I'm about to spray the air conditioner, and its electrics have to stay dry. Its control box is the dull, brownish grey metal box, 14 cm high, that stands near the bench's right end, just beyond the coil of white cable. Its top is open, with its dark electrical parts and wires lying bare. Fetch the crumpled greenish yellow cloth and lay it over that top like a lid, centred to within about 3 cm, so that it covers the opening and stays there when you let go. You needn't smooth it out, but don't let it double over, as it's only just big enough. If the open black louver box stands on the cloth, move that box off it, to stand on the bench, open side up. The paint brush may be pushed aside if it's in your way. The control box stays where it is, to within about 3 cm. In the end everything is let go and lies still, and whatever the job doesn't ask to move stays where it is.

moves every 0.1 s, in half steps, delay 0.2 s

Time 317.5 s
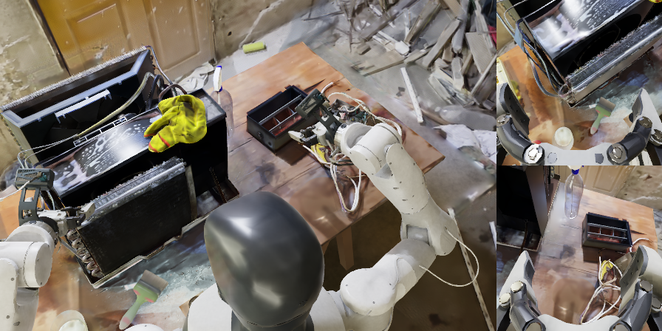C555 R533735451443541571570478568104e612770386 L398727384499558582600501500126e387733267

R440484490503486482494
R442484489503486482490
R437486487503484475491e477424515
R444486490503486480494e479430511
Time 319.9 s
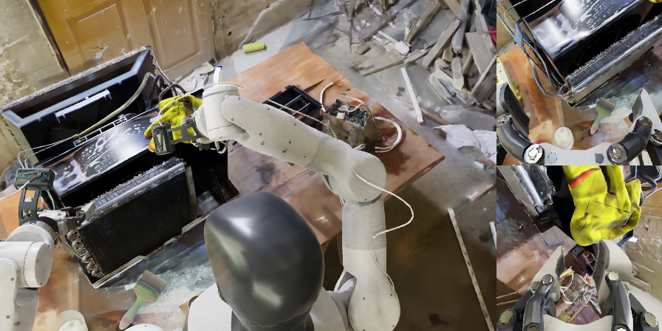C555 R463728433462581544479446581034e555710389 L398727384499558582600501500126e387733267

R487498500
R490498498500498496500e486478474
R490498498e484472468
R492494504504500495500
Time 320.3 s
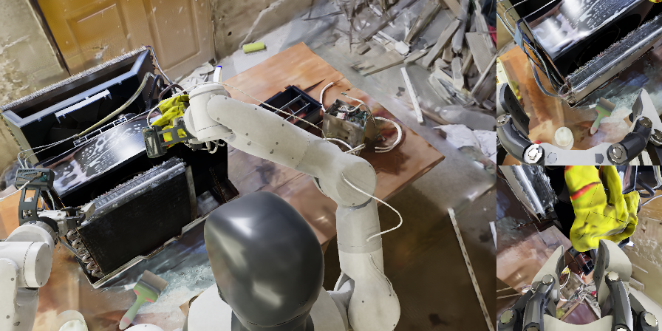C555 R459728432464583543474447581034e550708385 L398727384499558582600501500126e387733267

R493496502502498494500
R490500498
R488500498501498496500e482484474
R494500500e488482474
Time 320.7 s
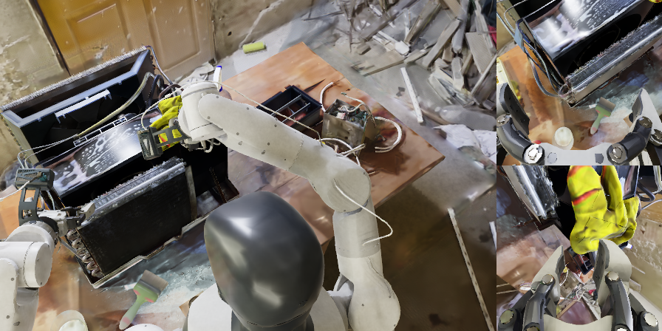C555 R458727432466583544472447580034e547705381 L398727384499558582600501500126e387733267

R504494506
R502496505
hold
hold
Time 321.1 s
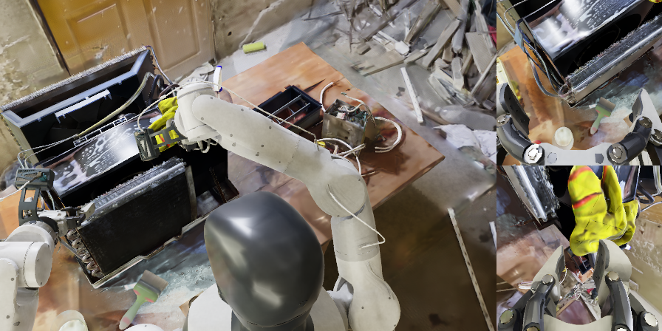C555 R457728431467584544471447579034e545703378 L398727384499558582600501500126e387733267

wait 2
R493516506497500497495
R486532510492500493495
R490528509494502493500
R490524509495502496500e474502488
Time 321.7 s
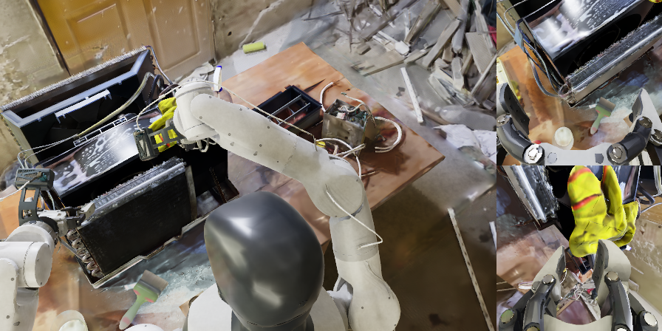C555 R456729432469585543470448580031e543704378 L398727384499558582600501500126e387733267

R492524510496500494500e473502486
R494522515498502493500
R494518511498502495500
R495514507
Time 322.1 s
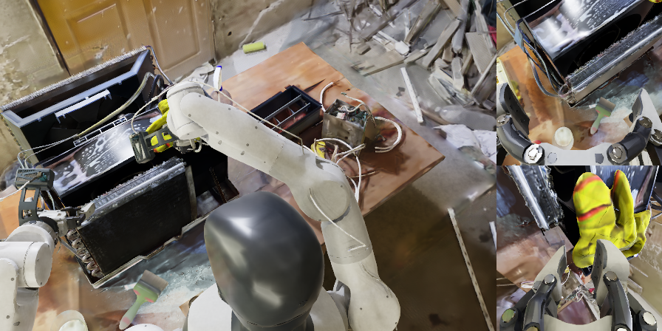C555 R453735434472588539468453582030e537706377 L398727384499558582600501500126e387733267

R496512505496500499500
R496510505496502499500e482502491
R496512505497502497500e481502489
R499510508
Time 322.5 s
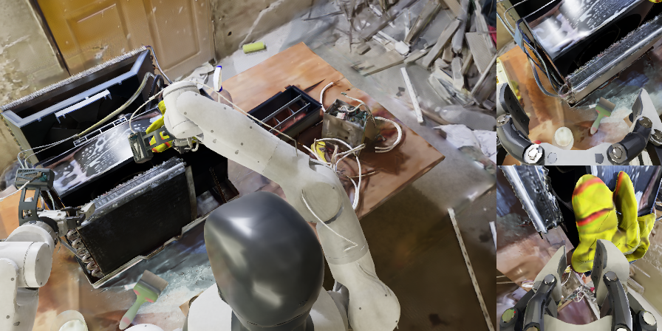C555 R452738434473589536467456584030e533708377 L398727384499558582600501500126e387733267

R499510508499502497500
R498510506
R497506503
R499502502
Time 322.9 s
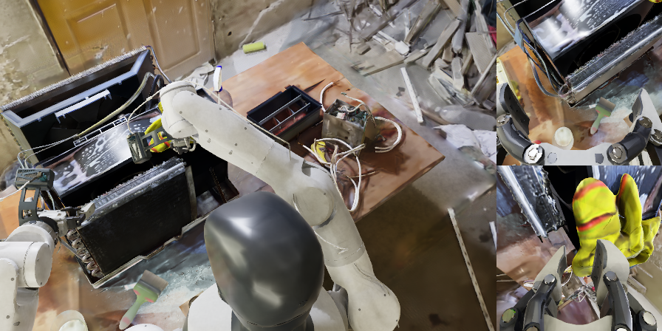C555 R452739435476590536467457584030e531708376 L398727384499558582600501500126e387733267

hold
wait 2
R498506499501502496500
R494512498504506495500
R491514496503506497500
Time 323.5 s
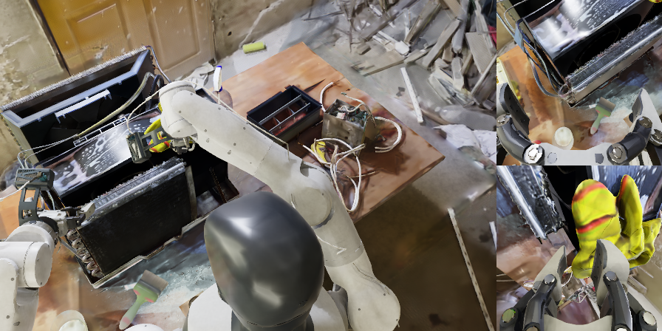C555 R451740436476590536467457584030e530709376 L398727384499558582600501500126e387733267

R494510498501504496500
R498510499
R498512499500502500500
R499514502
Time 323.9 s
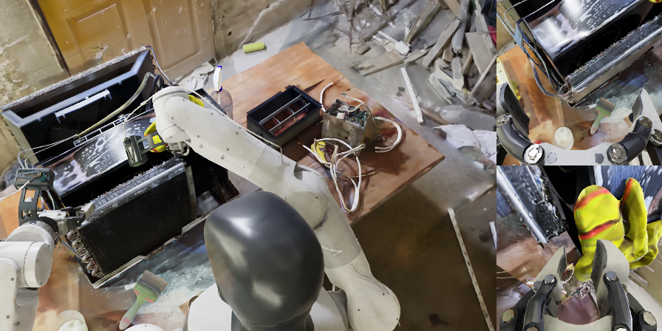C555 R450742435480590539469457585030e527710375 L398727384499558582600501500126e387733267

R501508503
R502502501501502498470e499494491
R502500501500502500470e497494490
R501498503503502499482
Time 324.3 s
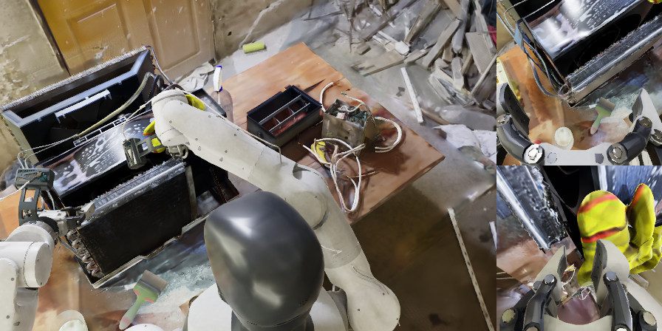C555 R450744435480590538469458585018e527710375 L398727384499558582600501500126e387733267

R503498503503500499492
R500498500502500501492
R500500500499500502492
hold
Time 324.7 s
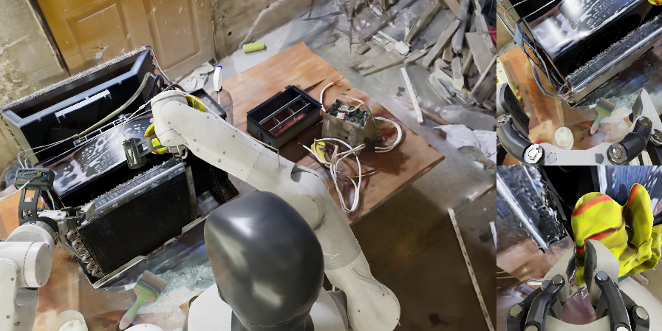C555 R450744435481590539470456585008e527710374 L398727384499558582600501500126e387733267

hold
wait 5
R500476500507500503492
R502452501513500505492
R505424504521500506492
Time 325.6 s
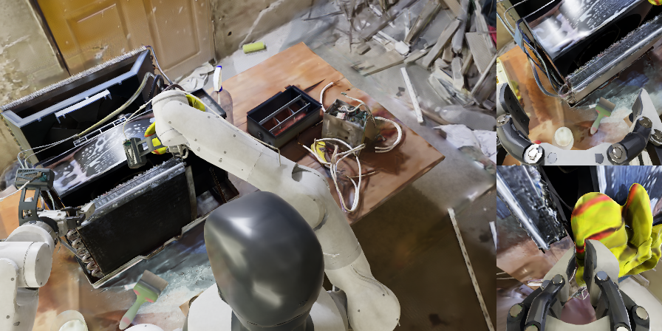C555 R450743435480590540470456585008e528709374 L398727384499558582600501500126e387733267

R504410506527502508492
R502440501517502506492
R501480498
hold
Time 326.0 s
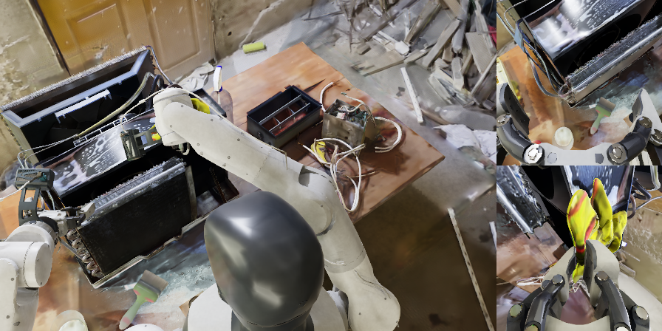C555 R450730436476582552473443578008e530704370 L398727384499558582600501500126e387733267

hold
R498522499493500495492
R499542497489500494493
R494536498491500495492
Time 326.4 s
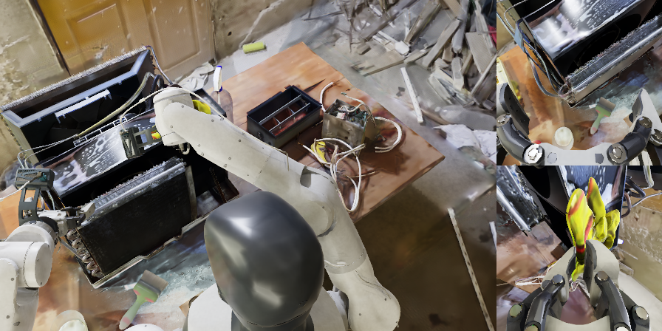C555 R451729436477583552473444578008e530704369 L398727384499558582600501500126e387733267

R497530497493500495492
R496528499493500495493
R496530499491500495492
R496526499493500495492
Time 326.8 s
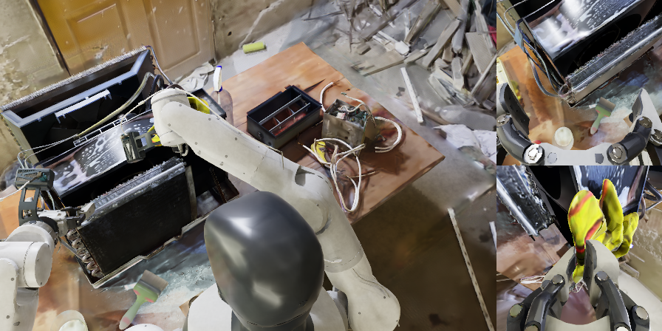C555 R451735436480586547471449581008e528707371 L398727384499558582600501500126e387733267

R496516499
R497512497496500499493
R497514497
R496516499497500497493
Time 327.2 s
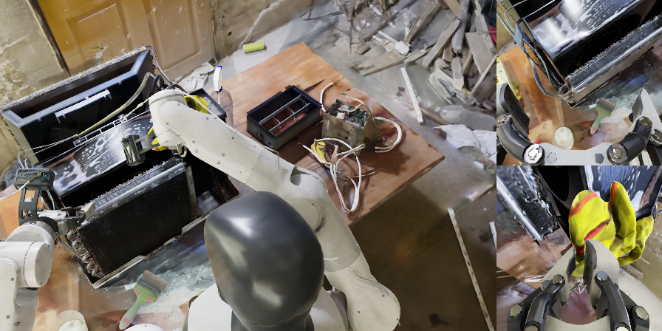C555 R450739436482588544470453583008e526709372 L398727384499558582600501500126e387733267

R498516499
R496514499496500499492
R498510499
R498506499498500499518
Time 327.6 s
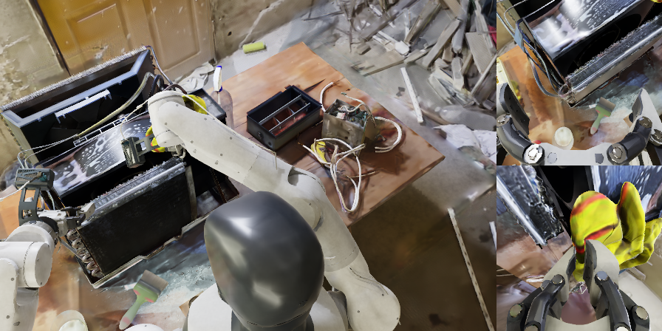C555 R450742435483589542470455584008e525710373 L398727384499558582600501500126e387733267

R499502497500500500517
R499500497500500500514
R498500499
hold
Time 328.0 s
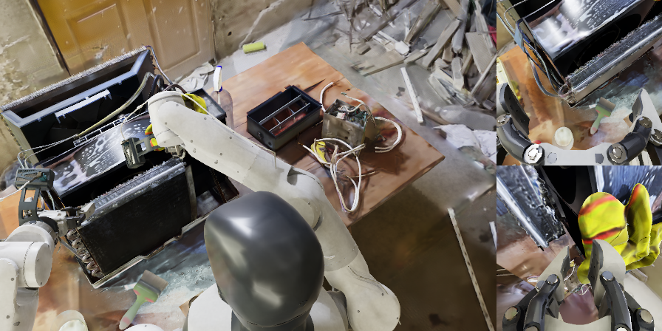C555 R450743435484590541470456585023e525711373 L398727384499558582600501500126e387733267

hold
hold
hold
hold
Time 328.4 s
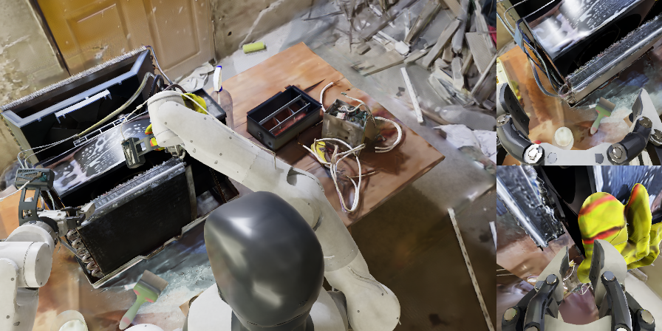C555 R450743435484590541470456584024e524711373 L398727384499558582600501500126e387733267

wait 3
R502496505500504500500
R505492508502508501500
R508496514504506500500
R508500512
R505506508
R504508506
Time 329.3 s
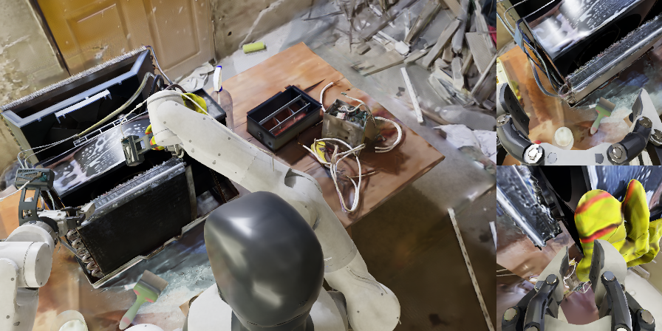C555 R450743436485589542473455585024e523711373 L398727384499558582600501500126e387733267

R503506503500502500475
R505500504500502500475
R505498504500502500486
R503498503500500500492
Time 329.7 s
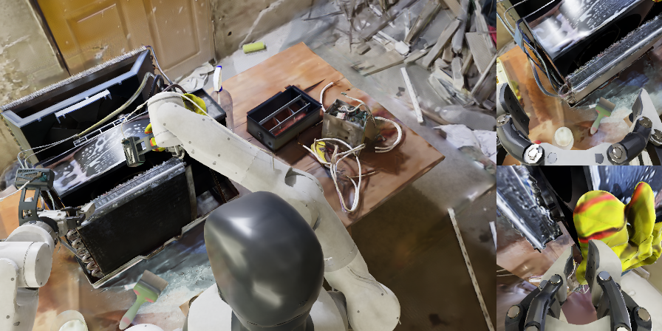C555 R451744437485589543473455585009e524711373 L398727384499558582600501500126e387733267

R503500503500500500492
R503500503500500500492
hold
hold
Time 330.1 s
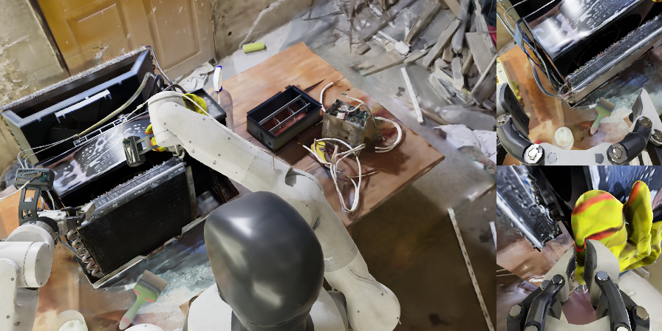C555 R451744437485589542473455585009e524711373 L398727384499558582600501500126e387733267

hold
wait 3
R500476500506500502492
R501454503513500505492
R502428505521500508492
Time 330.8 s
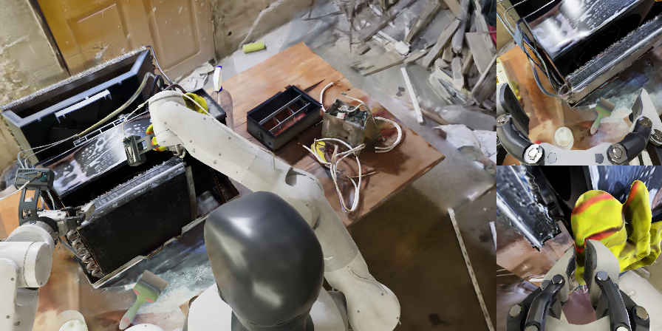C555 R451743437485589543473454585009e525710373 L398727384499558582600501500126e387733267

R505416504523502507492
R502444501514502503492
R499478497
R495500496
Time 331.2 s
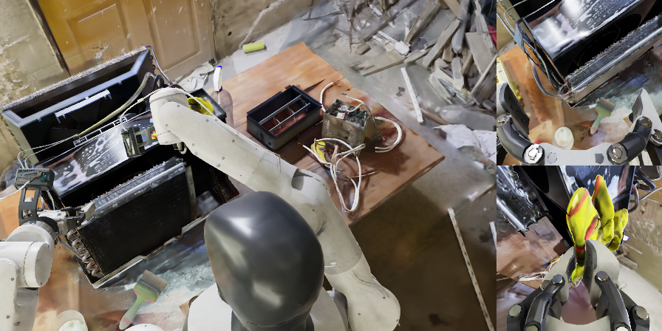C555 R452729439482582555476442578009e526706369 L398727384499558582600501500126e387733267

R497502497
R497502497
R497500497
hold
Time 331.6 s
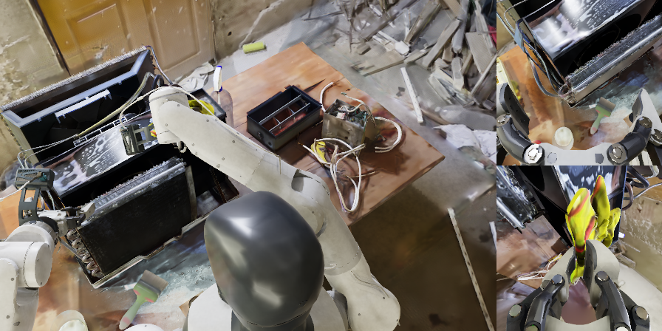C555 R452729439482582555475442578009e526706369 L398727384499558582600501500126e387733267

hold
hold
hold
hold
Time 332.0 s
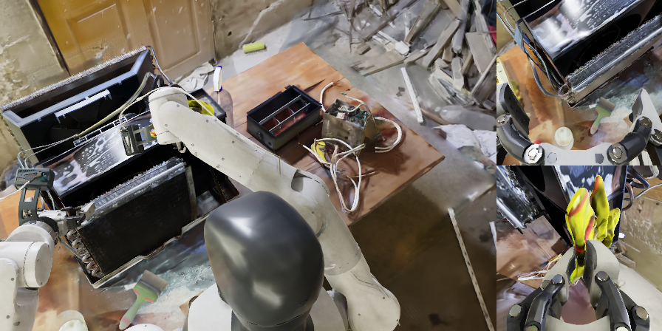C555 R452729438482582555475442578009e526706369 L398727384499558582600501500126e387733267

hold
hold
R499520497494498498492
R498540495486498497492
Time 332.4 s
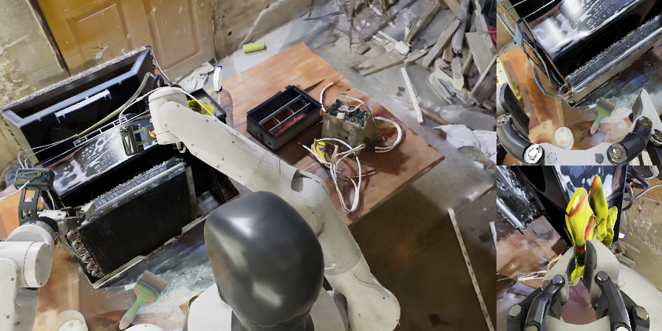C555 R452729438482582555475442578009e526706369 L398727384499558582600501500126e387733267

R501532498491498496492
R500528500493498497492
R501530498491500496492
R500532500488500498492
